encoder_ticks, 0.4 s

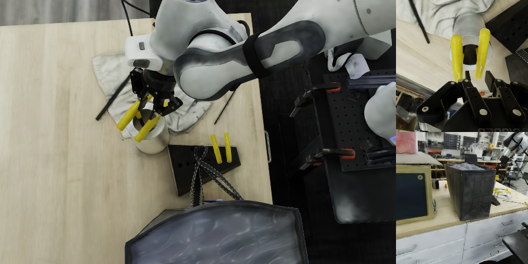R joints 11 17 -17 -112 39 142 -78, 684 -12 226, 36 27 -89, -68 73 -5, 32. Camera 600 324 1131, -3 -28 -96, -99 11 0
2171,2239,1859,774,2487,3663,1159,32

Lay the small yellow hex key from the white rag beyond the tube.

2184,2260,1778,832,2356,3543,1552,32
